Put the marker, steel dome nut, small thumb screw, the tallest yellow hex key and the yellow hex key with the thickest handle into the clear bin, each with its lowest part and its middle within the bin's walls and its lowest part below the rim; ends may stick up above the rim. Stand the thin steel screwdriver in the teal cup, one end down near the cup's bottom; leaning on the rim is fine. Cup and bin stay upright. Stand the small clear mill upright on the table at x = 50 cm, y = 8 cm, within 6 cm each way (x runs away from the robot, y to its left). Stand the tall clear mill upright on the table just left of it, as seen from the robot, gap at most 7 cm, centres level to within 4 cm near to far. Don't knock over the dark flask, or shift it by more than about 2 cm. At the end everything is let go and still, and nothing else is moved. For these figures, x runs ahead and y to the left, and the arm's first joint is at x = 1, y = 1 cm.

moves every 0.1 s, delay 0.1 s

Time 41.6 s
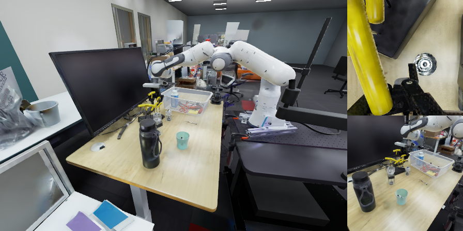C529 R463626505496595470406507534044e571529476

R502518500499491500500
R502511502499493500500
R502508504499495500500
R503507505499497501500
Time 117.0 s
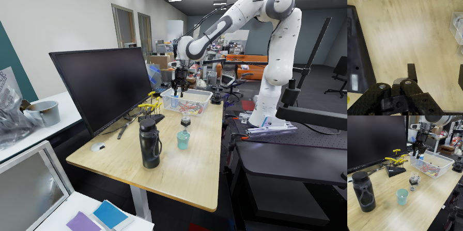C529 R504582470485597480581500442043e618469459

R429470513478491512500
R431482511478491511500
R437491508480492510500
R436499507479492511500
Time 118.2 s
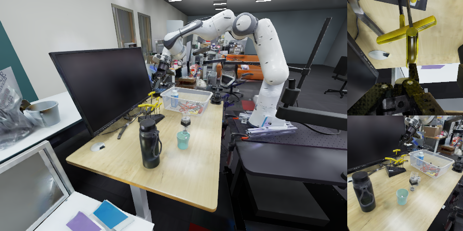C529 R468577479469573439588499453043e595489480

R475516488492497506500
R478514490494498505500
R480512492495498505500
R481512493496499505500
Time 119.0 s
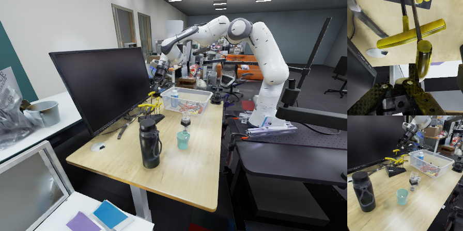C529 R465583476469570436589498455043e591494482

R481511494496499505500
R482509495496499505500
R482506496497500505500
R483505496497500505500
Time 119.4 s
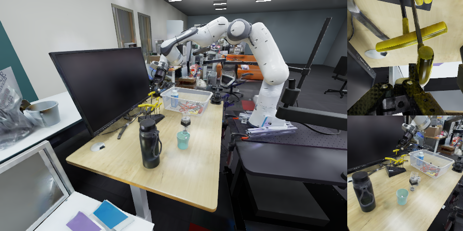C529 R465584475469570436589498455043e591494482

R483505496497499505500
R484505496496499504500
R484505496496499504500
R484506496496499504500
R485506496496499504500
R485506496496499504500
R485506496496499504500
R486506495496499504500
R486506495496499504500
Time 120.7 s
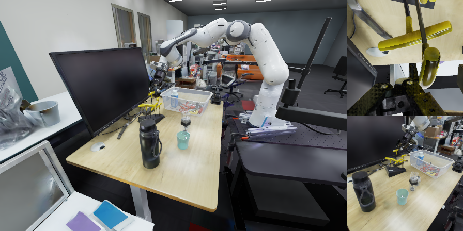C529 R463585475468569435589498455043e590495482

R490503498498500503500
R490503498498500503500
R490503498498500503500
R490503498498500503500
R490503498498500503500
R491504499
R493504500
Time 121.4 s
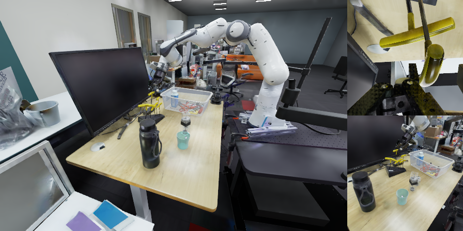C529 R462585474467567434589499455043e589496482

R495503501
R498501502
hold
R501498501
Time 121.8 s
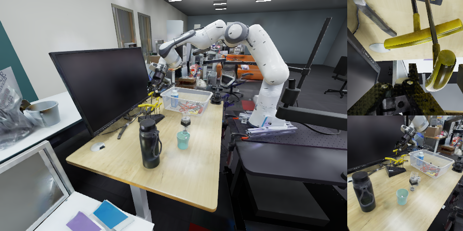C529 R460586474466567434589500455043e588498483

R502498500
R502498500
R502498500
R502498500
R502498500500499499460
R503499500500499499460
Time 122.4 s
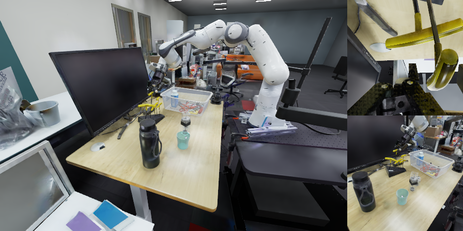C529 R460586474466567434589500455042e588498483

R503499500500499499460
R503499500500499499475
R503499500500499499485
R503499500500499499485
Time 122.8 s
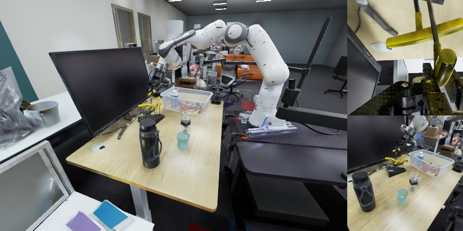C529 R460586474466567434589500455015e588498483

R503499500500499499485
R503499500
R503499500
R503499500
R503500500
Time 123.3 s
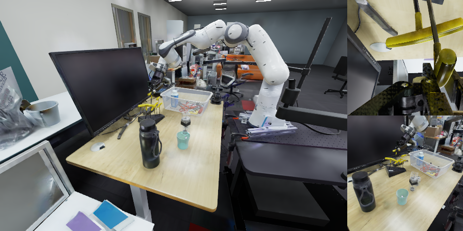C529 R460585474466567434589500455015e588498483

R504498500
R504496499
R504494499
R505492499
R505490499
R505487499
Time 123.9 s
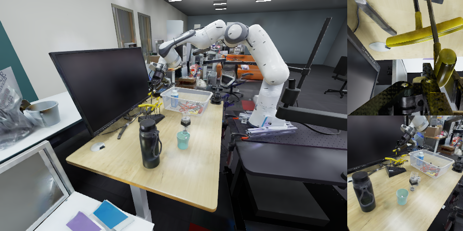C529 R460585474467567433590500455015e588498483

R505484499
R504482500
R504479500
R504478500
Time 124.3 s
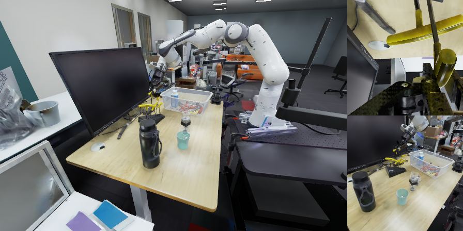C529 R460583474467566433590500456015e588498482

R504478500
R504479500
R504479500
R505478500
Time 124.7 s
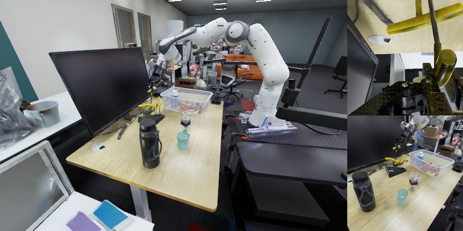C529 R460579474467566432590501457015e589496482

R505478501
R505478501
R505479502
R505481503502502499490
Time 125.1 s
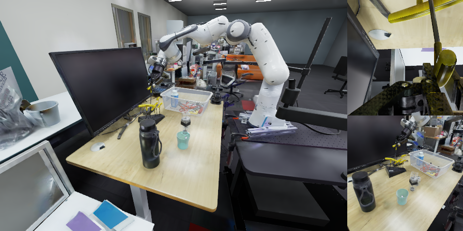C529 R460574474467566432590501457015e590495481

R507481508505502500490
R508481513508501502490
R510482522513500504490
R512483528518499507490
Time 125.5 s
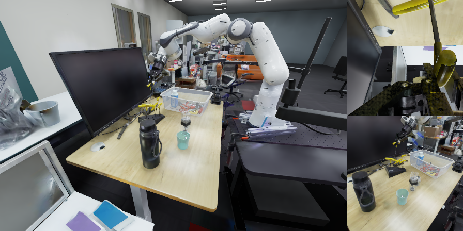C529 R460569476465568435590505457015e592492480

R514487533522498509490
R517490535524497511490
R523494535526496510490
R528496534527496509490
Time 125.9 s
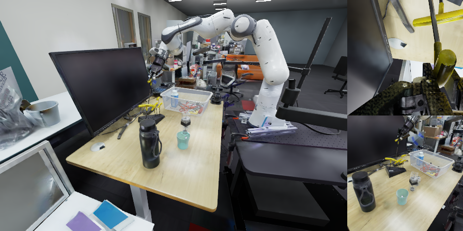C529 R460565487459576449590523463015e595488478

R536498533528495507490
R541500531529495506490
R548501529529495504490
R553502527529496503490
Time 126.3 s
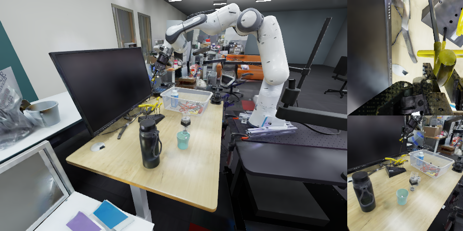C529 R466565498456583467589538476015e602481474

R557504524528496502490
R560504521528496501490
R552503514522496500490
R553504512521496500490
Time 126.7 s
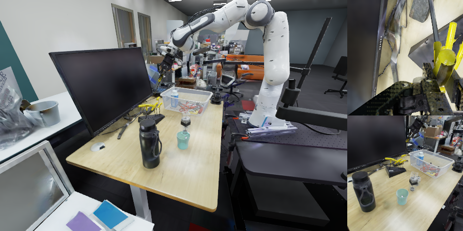C529 R478567505456589487590543490015e610474469

R554505513521496499490
R549505512520497499490
R551507510520496499490
R553508509520495498490
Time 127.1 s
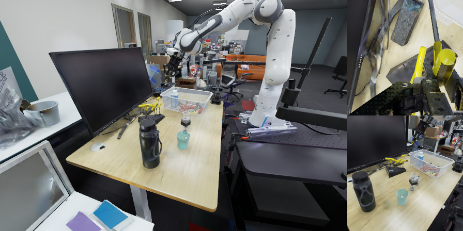C529 R489570511458591502591542502015e617470465

R550508507518496498490
R551511505517495498490
R552514504517495498490
R550514503517494497490
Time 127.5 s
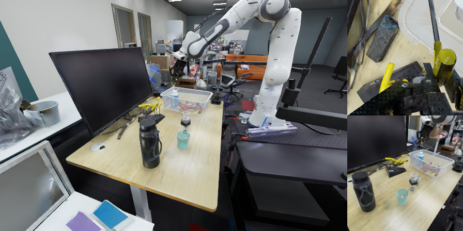C529 R500575515461591515592537515015e622468462

R550518501516494497490
R549520499515493496490
R548521499514492496490
R548523497512491496490
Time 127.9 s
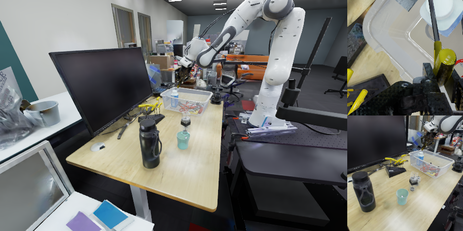C529 R512583518466590527592527528015e625467462

R548526496511491495490
R547529495510491494490
R536519493507493497490
R532520491506492497490
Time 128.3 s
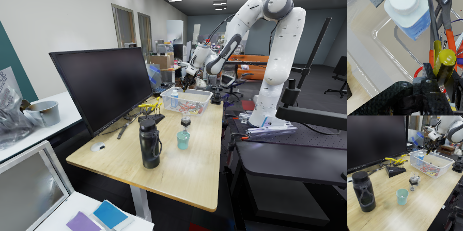C529 R524592520471589534591515538015e626467463

R531523491506491496490
R534530490507490495490
R528527489504492496490
R528531489503492495490
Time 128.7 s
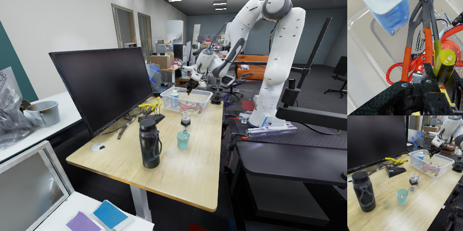C529 R532599521474588540588505546015e625467464

R528533488503491494490
R530536489503491494490
R526530488502493495490
R522529488501495496490
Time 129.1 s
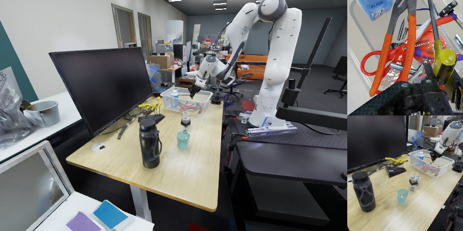C529 R539608521476587543584496554015e623469467

R518526488501496497490
R515524488501496497490
R512522489500496498490
R507516489499497499490
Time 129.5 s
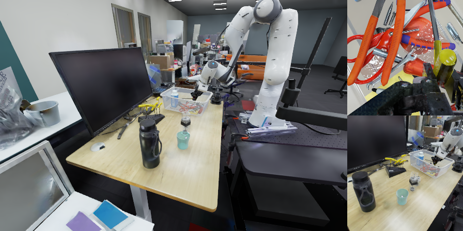C529 R544615521479587545582491556015e619470470

R503514490
R501512490
R501512489
R502513488
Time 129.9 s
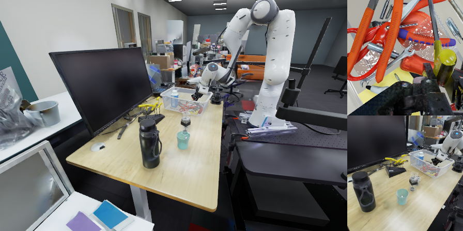C529 R544618521479587545582491557015e617472471

R502514488
R502514488
R501511488
R501508487
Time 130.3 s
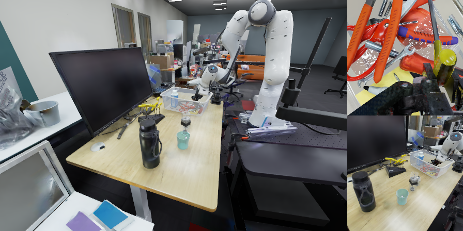C529 R545621521479587545582490557015e615473473

R501505487
R501504487498499501521
R502503486498499501521
R502503486498499501521
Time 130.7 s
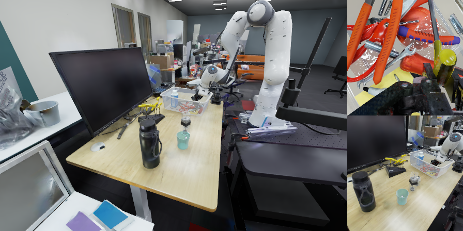C529 R544621521479587545582491556024e614473473

R502503486498499501512
R502503486
R502503486
R503503486
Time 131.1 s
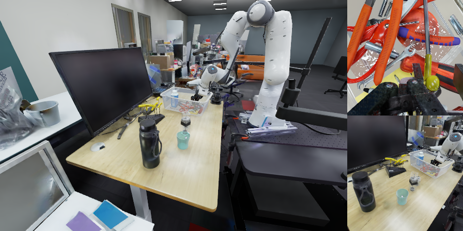C529 R544621522479587545582491556036e614473473

R503504486
R503504485
R503504485
R503504486
R503504486
R503504486
R503504486
R503504486
R503503486
R504503488
R504502491
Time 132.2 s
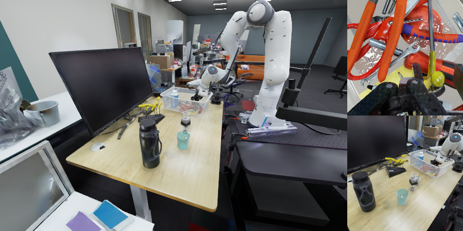C529 R544622520478587545582491557036e614473473

R505501493
R505500494
R505500494
R507486490
R509473485
R505458481497503503500
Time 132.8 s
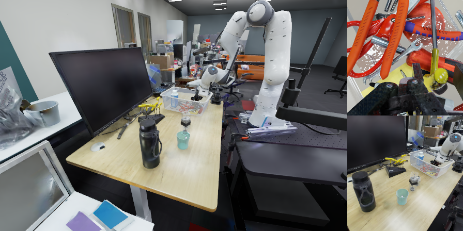C529 R543622519478587544582492557036e615472472

R501445479497506506500
R493444480495510510500
R488450481494513513500
R484460483493516515500
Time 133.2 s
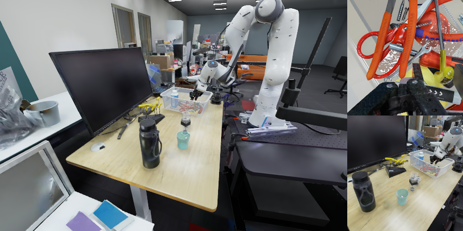C529 R539609515475587542587502549036e621469467

R480468485491517515500
R477473485489519516500
R474474487489519516500
R470473488489519517500
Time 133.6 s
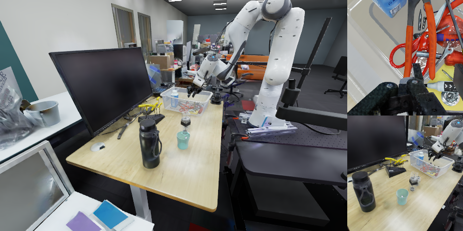C529 R532602511469587539593519531036e625467463

R468472489489519517500
R467472489488519517500
R467474488488519516500
R467475487487519515500
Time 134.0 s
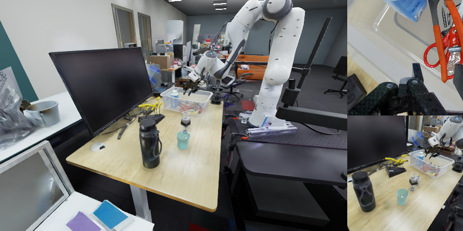C529 R522596508462585536592537510036e625467463

R466477485486518515500
R466480484485518515500
R466482483485518514500
R465485482484518513507
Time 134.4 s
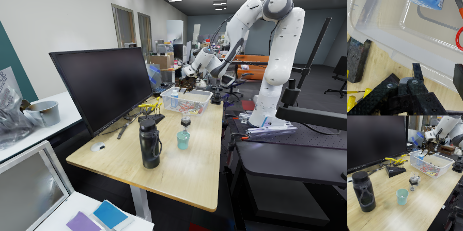C529 R513590503457584533586550487036e624467462

R464487481483518513507
R463490479482518513507
R463491479482518512500
R463493478481517511500
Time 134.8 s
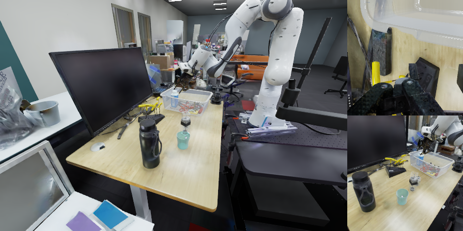C529 R503587496452583528575555463043e621468461

R462493478481517511500
R461494478481517511500
R461495478481517511500
R460497479480517510500
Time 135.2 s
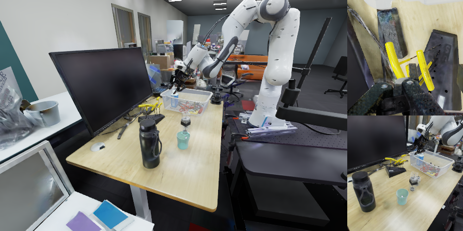C529 R494585489448583521561553441043e617470462

R460498479480517510500
R459500479480516510500
R458501480479516510500
R458503480479516509500
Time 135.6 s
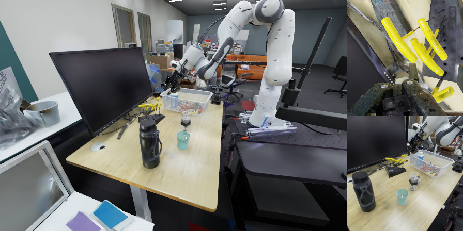C529 R484586481444581514545544422043e611473463

R457503481479516509500
R456504482478516508500
R455505482478516508500
R455506482478516508500
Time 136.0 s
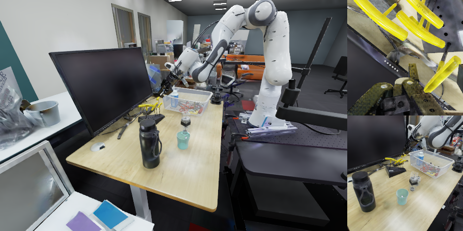C529 R473588473440580506529529409043e603477465

R454507483478516508500
R454510485478516507500
R455512486479515507500
R464508491485511506500
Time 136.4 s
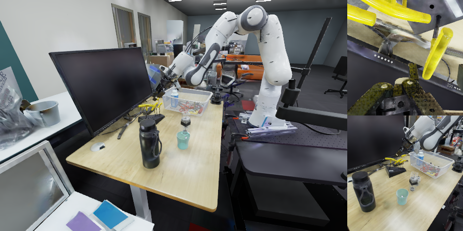C529 R462592466437577499513510401043e595484467

R470511497490507505500
R476512501494505504500
R479512504495504503500
R482509505497504503500
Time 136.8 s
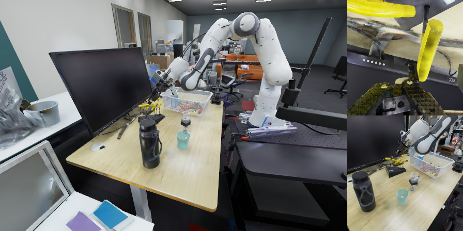C529 R457598464435576496508502400043e589490469

R483507506498503503500
R485505507499503503500
R487503507499502503500
R488503508499502503500
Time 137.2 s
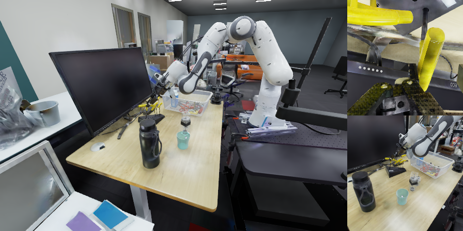C529 R454602463435576496508501400043e586493469

R488503508499502503500
R488503508499502503500
R489501508499502503500
R490498508500502503500
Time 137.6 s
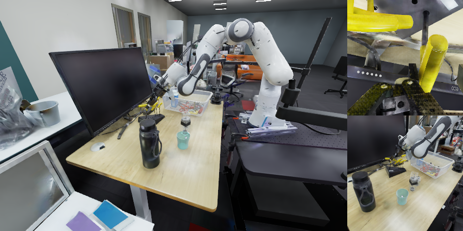C529 R453604463435576495507500400043e585495469

R492496508500502503500
R493494508500502503500
R493493508499502503500
R493493509499502503500
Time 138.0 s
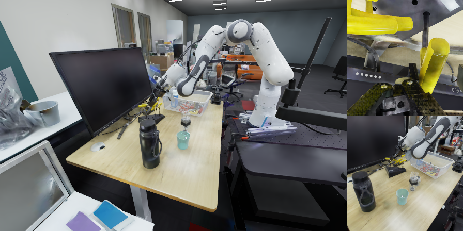C529 R452605463435576495508500400043e584496469

R494493509499502503500
R494494509499502503500
R494494509499502503500
R494494509499502503500
R494494509499502503500
R494494509499502503500
R495496508
R497498506
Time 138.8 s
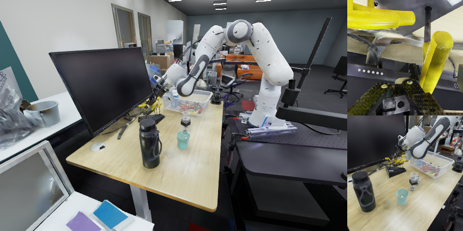C529 R451603464433575496506499400043e584496469

R499499504
R499499502
hold
hold
R500499501501499500460
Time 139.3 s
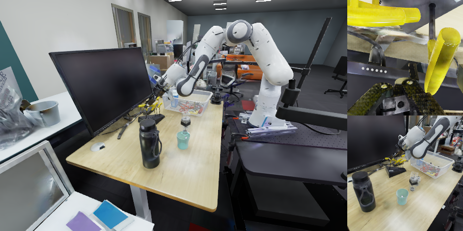C529 R451603465433574496505499400043e584497469

R500500501501499500460
R500500501501499500460
R500500501501499500474
R500500501501499500483
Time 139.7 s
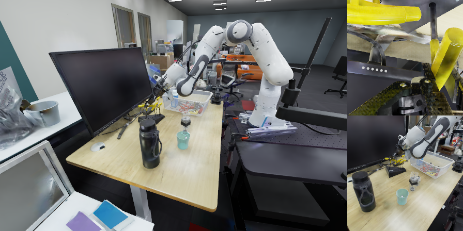C529 R451603465433574496505499400017e584497469

R500500501501499500483
R500500501501499500483
hold
hold
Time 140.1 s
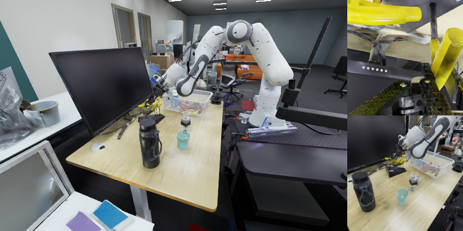C529 R451603465433574496506500400017e584497469

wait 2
R501498500
R502496500
R503494500
R504491500
R505489500
R506486500
R506483500
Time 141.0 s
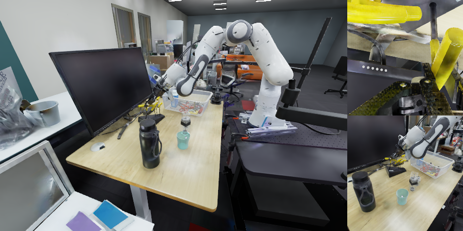C529 R451603465433574496506500400017e584496469

R506481499
R506478498
R507477498
R508477497
